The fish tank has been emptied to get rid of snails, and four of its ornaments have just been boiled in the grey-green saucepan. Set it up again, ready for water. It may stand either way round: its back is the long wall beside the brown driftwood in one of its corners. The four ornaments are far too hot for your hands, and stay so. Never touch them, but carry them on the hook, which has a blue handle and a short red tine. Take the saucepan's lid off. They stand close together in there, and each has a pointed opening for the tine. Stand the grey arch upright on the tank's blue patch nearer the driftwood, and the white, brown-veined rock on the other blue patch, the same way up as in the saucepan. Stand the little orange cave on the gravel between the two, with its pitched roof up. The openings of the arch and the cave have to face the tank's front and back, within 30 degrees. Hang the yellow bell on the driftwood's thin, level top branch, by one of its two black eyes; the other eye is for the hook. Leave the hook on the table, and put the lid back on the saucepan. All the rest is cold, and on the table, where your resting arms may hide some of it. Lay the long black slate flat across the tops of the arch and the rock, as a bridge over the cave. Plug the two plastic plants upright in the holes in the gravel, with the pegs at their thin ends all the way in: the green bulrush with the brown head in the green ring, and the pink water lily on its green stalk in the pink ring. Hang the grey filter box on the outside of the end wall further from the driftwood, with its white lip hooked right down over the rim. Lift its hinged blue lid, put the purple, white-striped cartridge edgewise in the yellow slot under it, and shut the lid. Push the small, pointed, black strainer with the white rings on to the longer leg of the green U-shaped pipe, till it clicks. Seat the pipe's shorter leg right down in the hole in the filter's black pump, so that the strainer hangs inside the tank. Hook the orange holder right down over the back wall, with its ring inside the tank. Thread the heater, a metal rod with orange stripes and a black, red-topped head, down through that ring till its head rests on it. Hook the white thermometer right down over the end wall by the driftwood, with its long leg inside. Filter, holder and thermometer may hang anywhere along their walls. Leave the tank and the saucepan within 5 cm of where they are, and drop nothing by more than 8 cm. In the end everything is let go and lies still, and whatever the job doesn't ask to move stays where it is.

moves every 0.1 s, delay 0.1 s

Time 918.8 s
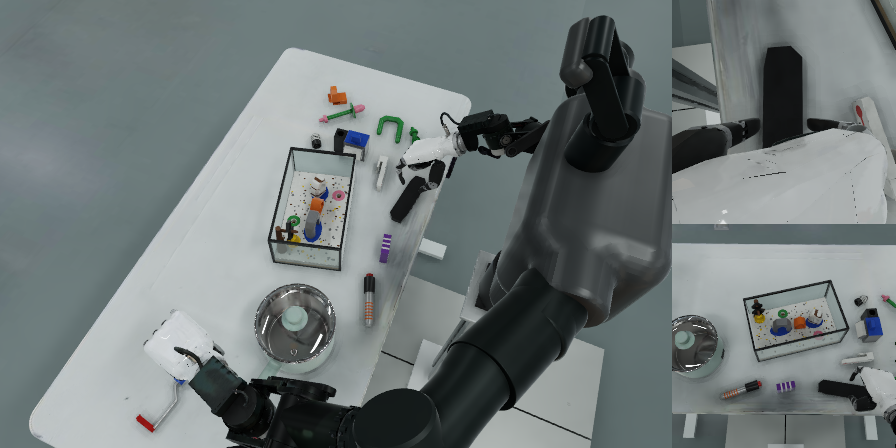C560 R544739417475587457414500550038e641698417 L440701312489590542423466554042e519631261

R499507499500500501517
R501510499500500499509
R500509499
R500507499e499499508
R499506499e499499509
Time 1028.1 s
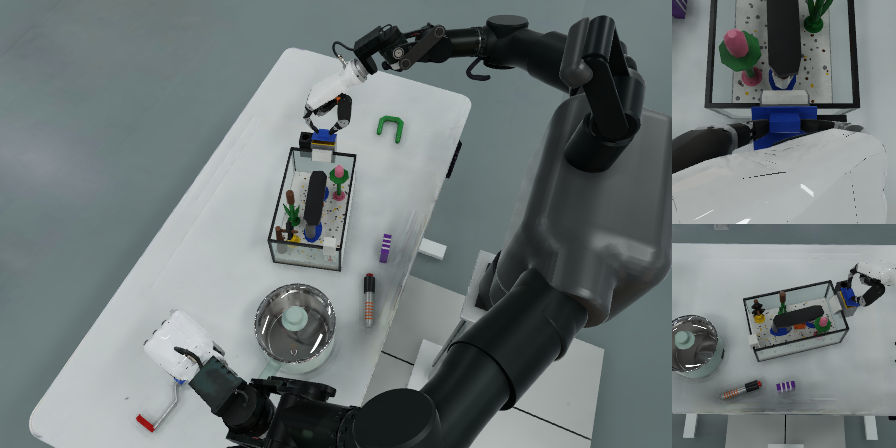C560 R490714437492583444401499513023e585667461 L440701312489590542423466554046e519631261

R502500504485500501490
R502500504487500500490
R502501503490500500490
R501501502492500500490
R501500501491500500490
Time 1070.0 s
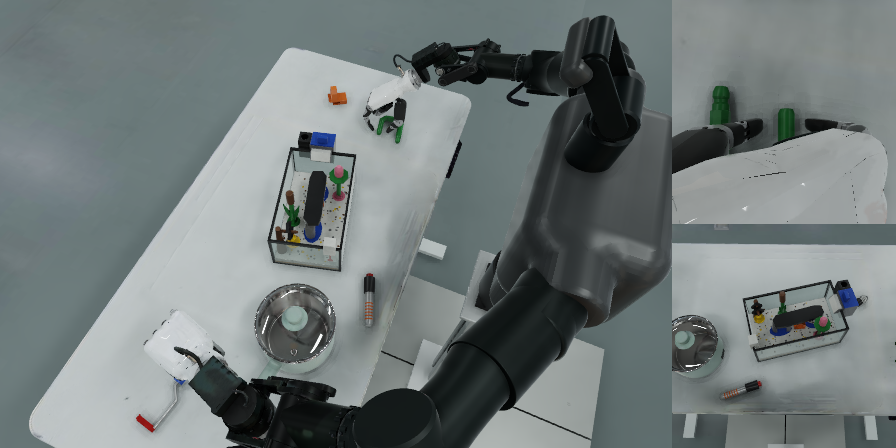C560 R527749471490586450402501520034e613684457 L440701312489590542423466554047e519631261

R498501501
R499502500
R498502499
R498502498500500500467
R498502498500500501467
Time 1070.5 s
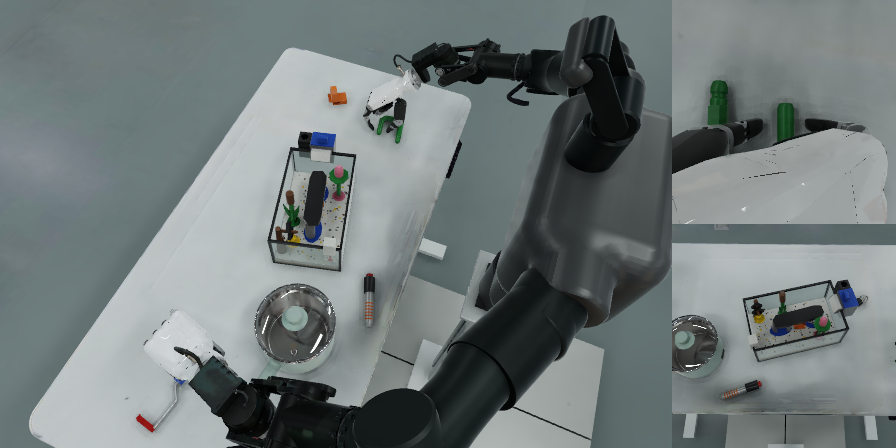C560 R527749472490587451402501521023e613683457 L440701312489590542423466554047e519631261

R498501499500499501493
R499501498500499500493
R499500499500500500493
hold
hold
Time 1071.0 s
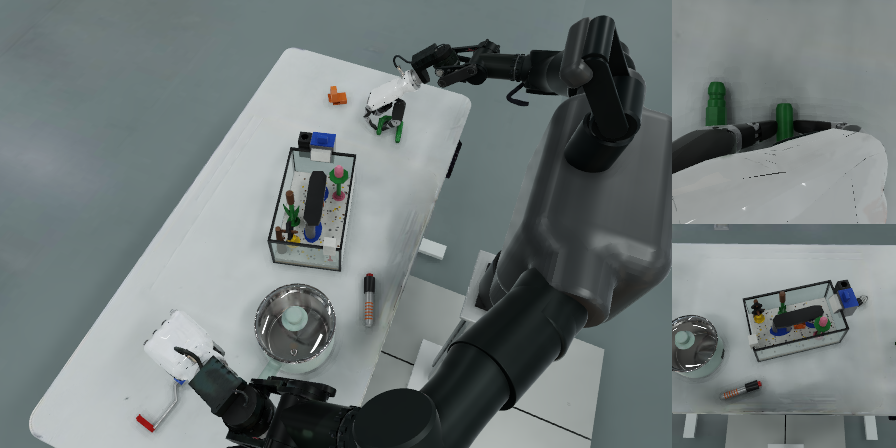C560 R527750472490587451402500520013e613683457 L440701312489590542423466554047e519631261

hold
R496497498500500501493e499499501
R486486494501498505493e499496503
R473471489503497510493e498491507
R464456483503496515493e498486510
R462447474502495517493e498483512
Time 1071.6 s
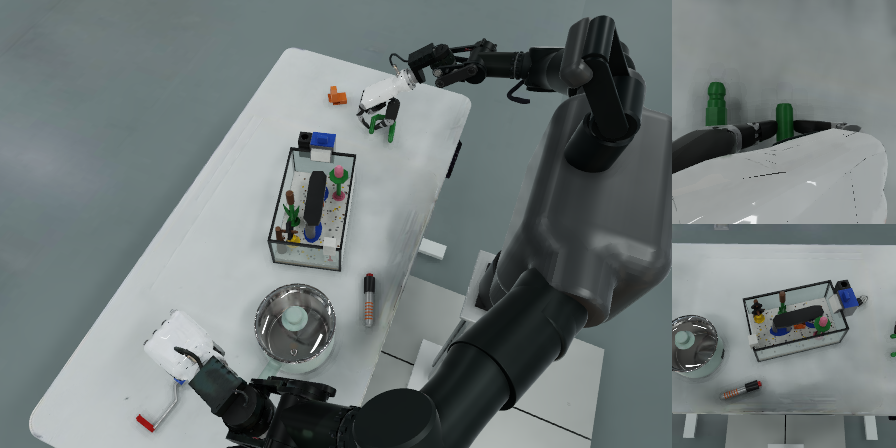C560 R519742467483586452402490518013e613681459 L440701312489590542423466554047e519631261

R465442465500496517493e498480513
R472441457496497516493e499477514
R482445453493498513493e499475513
R492452454491500509493e500475512
R502461456489501505493e501475511
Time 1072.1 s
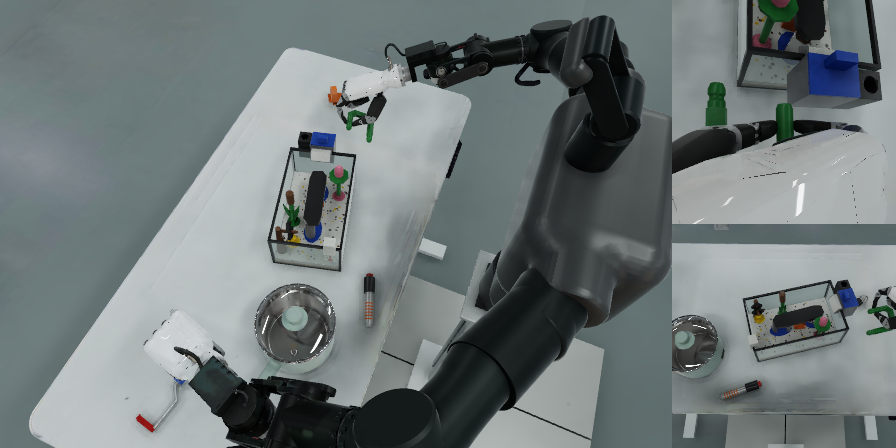C560 R505717445464575444407467516013e612671465 L440701312489590542423466554047e519631261

R510470461488502501493e502476509
R514478468489503499493e503479507
R515486476491504497493e503482506
R513491484493503496493e502486504
R507494491496502498493e501491502
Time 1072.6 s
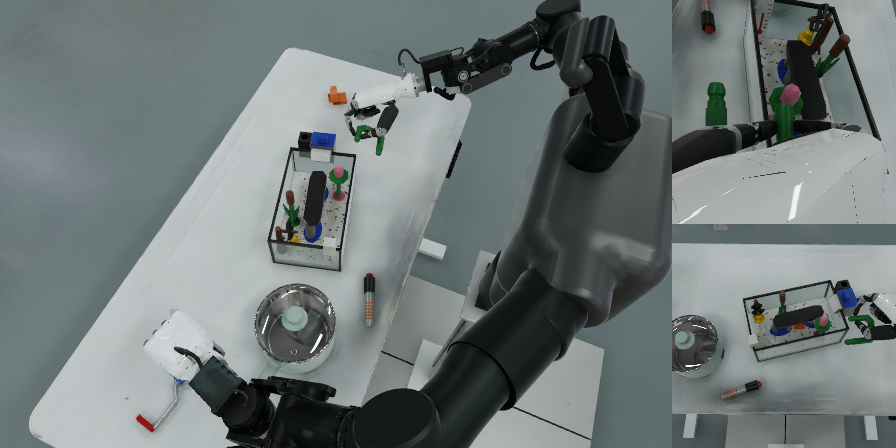C560 R511706427462562432408473527013e613662468 L440701312489590542423466554047e519631261

R502497498e501496501
R500497501
R500498501
hold
hold
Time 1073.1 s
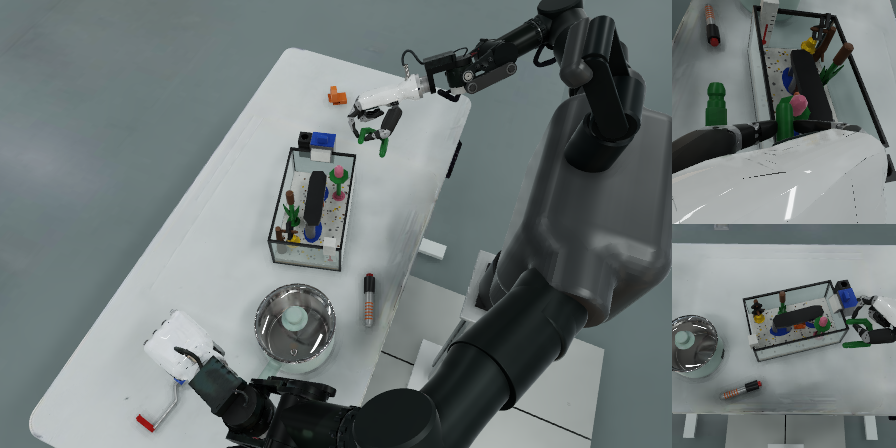C560 R512705425462561431408475529013e614660469 L440701312489590542423466554047e519631261

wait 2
Re500499500
R499499500498501499493e499499500
R498499499496502498493e497499500
R497499498494502498493e496499500
R496498497492503497493e495499500
R495498495490504496493e493500500
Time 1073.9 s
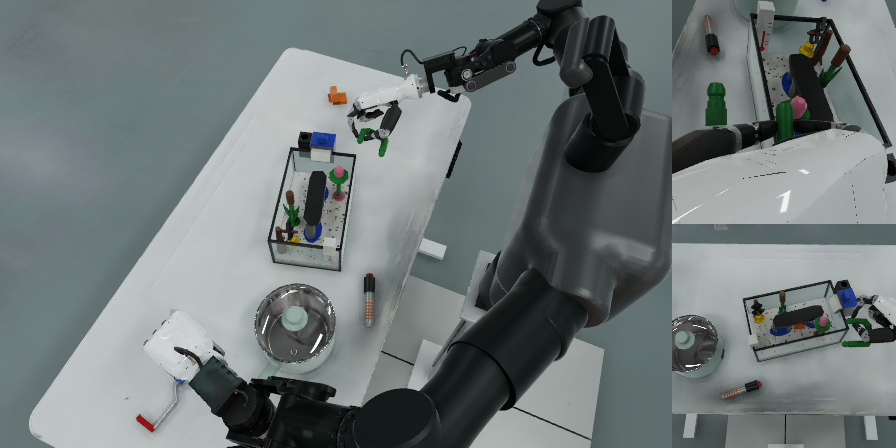C560 R511705425461557428408479533013e613659469 L440701312489590542423466554047e519631261

R494498495489505495493e492499500
R493497495488505495493e491499500
R492497495487506494493e490498500
R493498494486507493493e489497500
R492497494485507493493e489497500
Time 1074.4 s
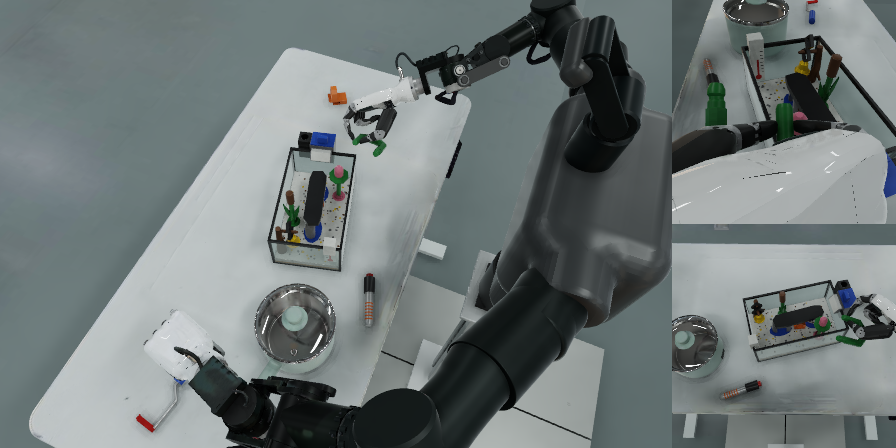C560 R509705422459544421411498545013e609658469 L440701312489590542423466554047e519631261

R492497494485507492493e488497500
R492498494485508491493e487496500
R492499494484509490493e487495500
R492499494484509490493e487494499
R493499494484509489493e487494499
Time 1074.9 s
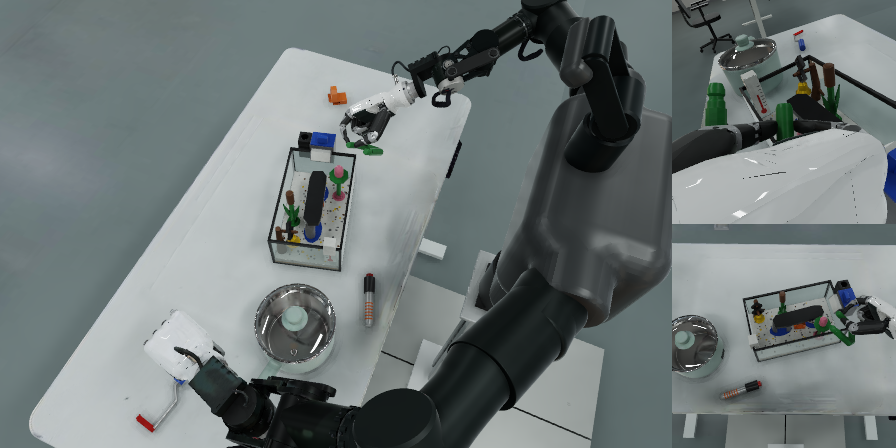C560 R506705420452528417421527555013e603656469 L440701312489590542423466554047e519631261

R494499493484509488493e486493499
R495501493485509487493e486492499
R495500493485509487493e486492498
R495500493486509487493e486492498
R496501494486510487493e487491498
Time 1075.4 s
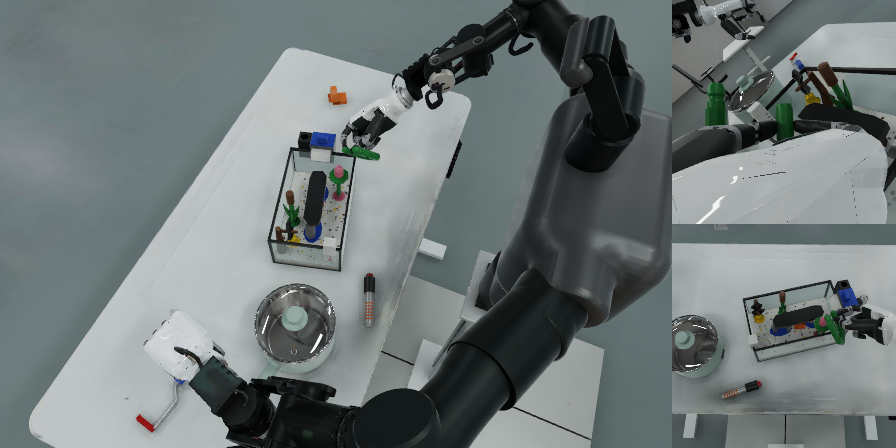C560 R505707417442516420442561554013e597652469 L440701312489590542423466554047e519631261

R498501493486510487493e487490497
R498500493487509487493e488490497
R498498493488509487493e488490497
R500499492489509486493e489490497
R501499492489508487493e489490497
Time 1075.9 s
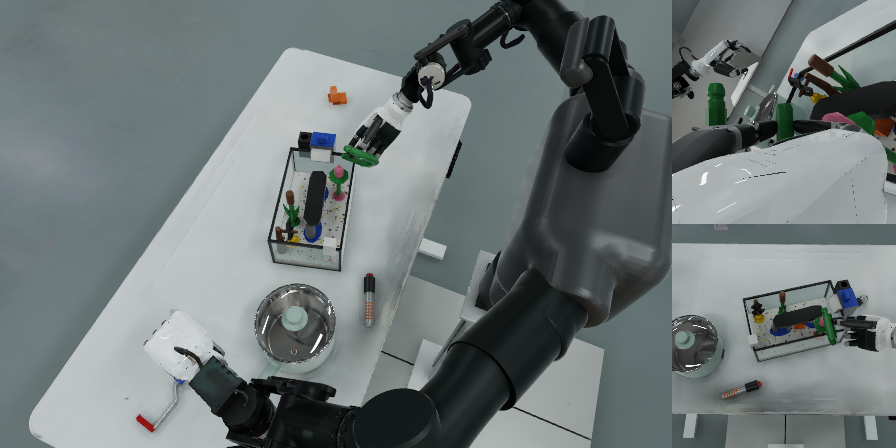C560 R505709414432512428470585543013e592648468 L440701312489590542423466554047e519631261

R501498492490507488493e490490497
R500497493491508488493e491490497
R501497493491507489493e491490496
R501497493491506490493e493491497
R500496494492506491493e494492497
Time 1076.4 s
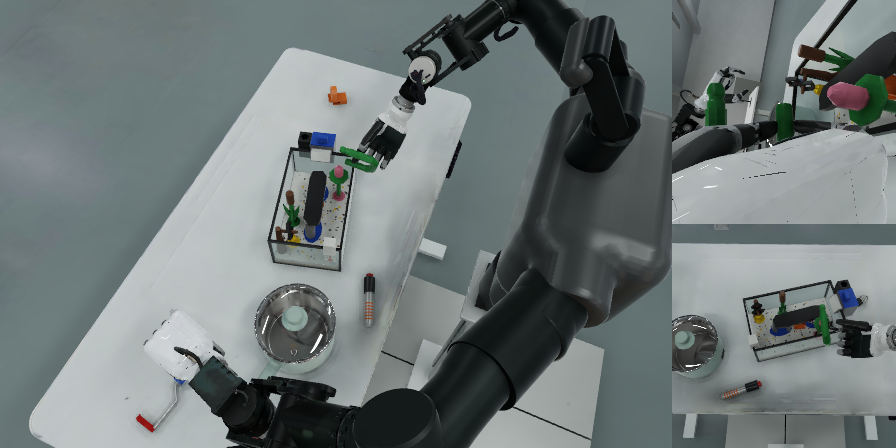C560 R507709410425516436496596528013e587643467 L440701312489590542423466554047e519631261

R501497495494506492493e494492497
R501497495495505493493e495493497
R500496495495504494493e496494497
R500497496496503495493e496495498
R500498497498502497493e497496498
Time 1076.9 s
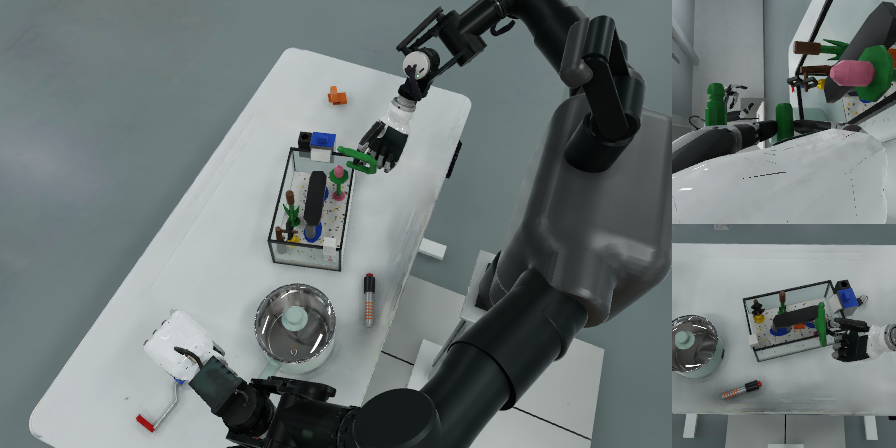C560 R508708408421519441511598517013e585640466 L440701312489590542423466554047e519631261

R500499498e498498499
Re499499499
hold
hold
hold
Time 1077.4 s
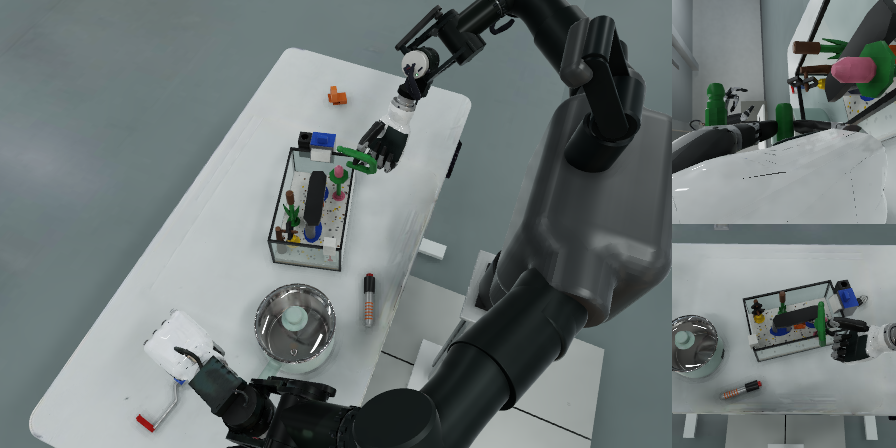C560 R508707407421520442513598516013e585639465 L440701312489590542423466554047e519630261

hold
hold
L510493510499507503486
L519486519498513506486
L514487514499509505494
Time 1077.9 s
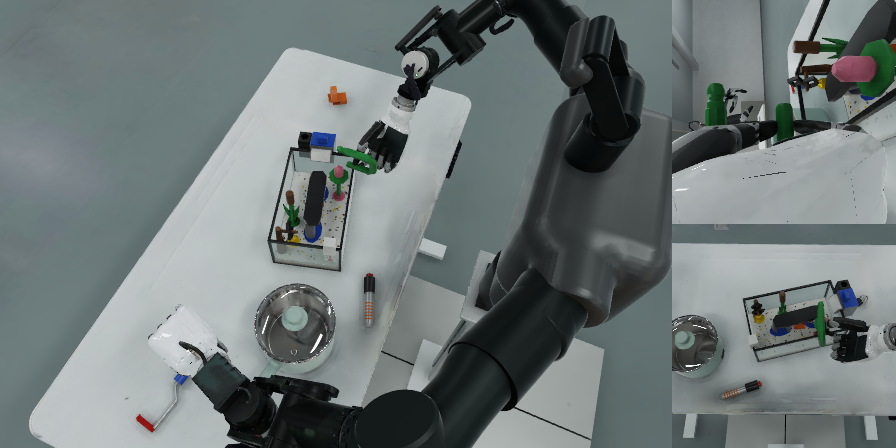C560 R508707407421520442513598516013e584639465 L443700315490590541428465560040e519630261

L515488514499507504500
L520487519499509505500
L522485522499510506500
L522486522499510506500
L523486523499510505500
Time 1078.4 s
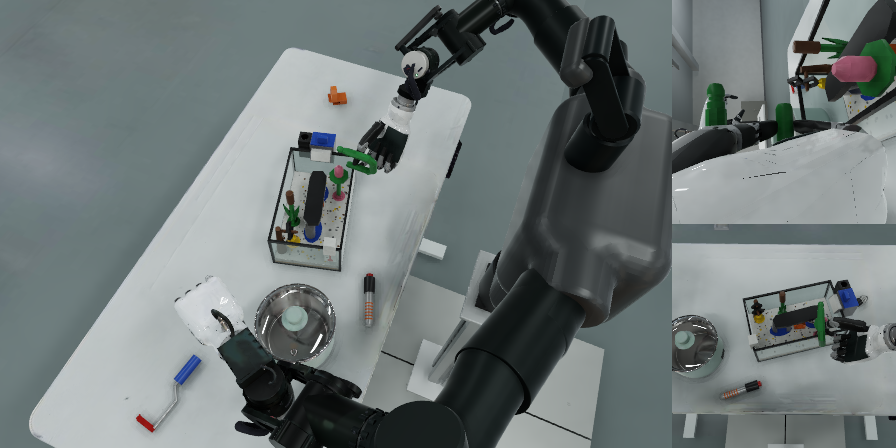C560 R508707407421520442513598516013e584639465 L454694324489590541443460572036e523627258

L522487523499509505500
L522487523499509505500
L524487525499509506500
L523488524499508506500
L523489524499508505500
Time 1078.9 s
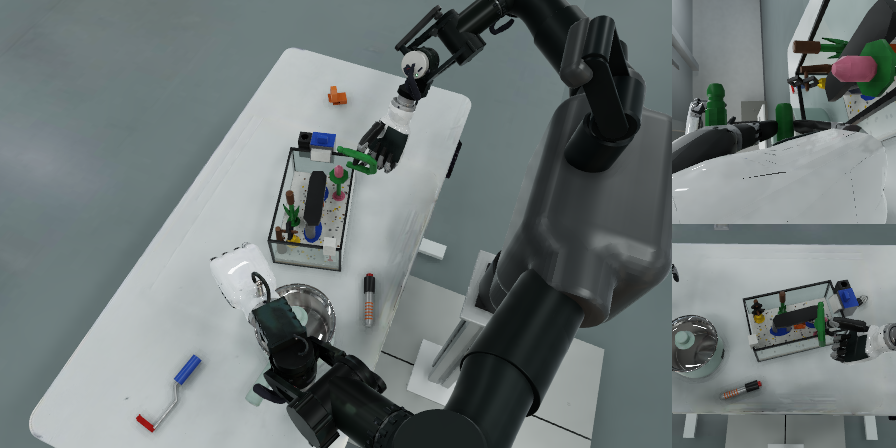C560 R508707407421520442513598516013e584639465 L466688336487590541459457581036e526625256

L524490525499509506500
L523491525499509506500
L523492526499508505500
L525492527498509506500
L525493526498509506500
